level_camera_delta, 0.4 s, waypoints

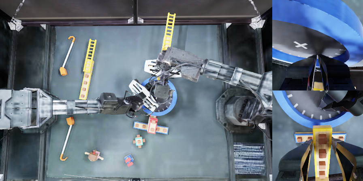R 100 736 152, 1 100 -4, -99 2 17, 31. L 83 792 101, 55 75 36, -66 14 74, 0. Camera 853, -1 99 11, 100 1 0

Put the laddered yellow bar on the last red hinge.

R498499502503500502469 L495507507510506506500
